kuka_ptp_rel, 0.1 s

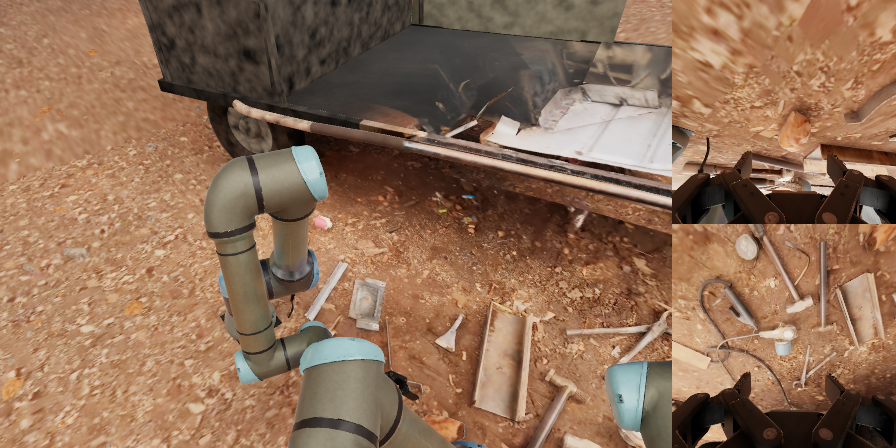R joints 44 -127 110 -96 -71 -40, 376 -470 423, 49 -2 -87, 3 100 -1, 88. L joints -19 -76 140 -182 -48 -52, 145 -129 89, 52 -53 -67, 72 70 0, 87. Camera -256 -338 1103, 45 57 -69, 79 -62 0

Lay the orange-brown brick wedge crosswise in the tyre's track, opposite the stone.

L: PTP_REL {A1 0.38, A2 0.42, A3 0.13, A4 -1.13, A5 -0.45, A6 1.02}
L: GRIP(87.5)
